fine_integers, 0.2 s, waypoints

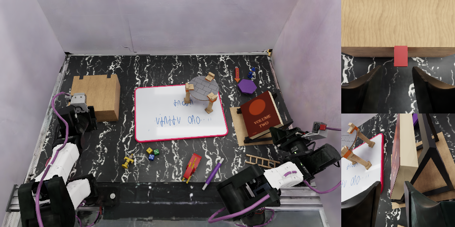R 219 -399 153, 98 11 -16, 1 -85 -53, 35. L 300 351 91, 85 6 -53, 7 -100 0, 46. Camera -168 12 930, 51 -1 -86, 0 -100 1
21888,-39886,15335,-20507,4758,-16934,3542,30043,35083,9140,-27154,-1005,-15110,4649

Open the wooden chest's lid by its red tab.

21849,-39828,15328,-20449,4775,-16878,3604,31243,34882,9140,-26960,-956,-15535,4756
